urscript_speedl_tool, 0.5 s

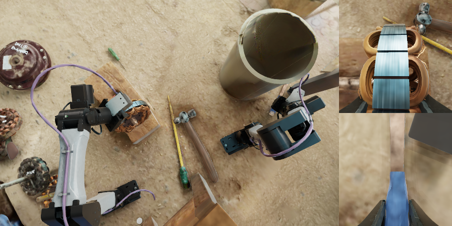R 519 928 198, 15 87 46, 86 12 -50, 23. L -166 746 118, 54 81 21, 59 -19 -78, 33. Camera 953, 0 99 16, 100 0 0

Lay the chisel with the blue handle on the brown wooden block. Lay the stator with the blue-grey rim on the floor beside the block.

speedl(in_tool([0.008, -0.002, -0.019, 0.00, 0.01, 0.00]), a=5) # right
rq_move(255) # right
speedl(in_tool([0.009, 0.008, -0.013, 0.04, 0.00, 0.02]), a=5) # left
rq_move(255) # left
